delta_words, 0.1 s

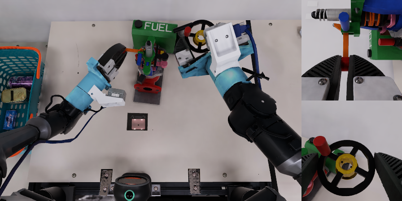R 122 449 297, -21 39 90, 94 -18 30, 81. L -86 523 300, 60 0 80, -1 100 0, 11. Camera 709, -1 96 28, 100 1 0

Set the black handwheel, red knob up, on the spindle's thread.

R left 22 up 37 near 9 tipnear 2 ccw 1 tipleft 1 close 42 L right 0 tipaway 0 close 11
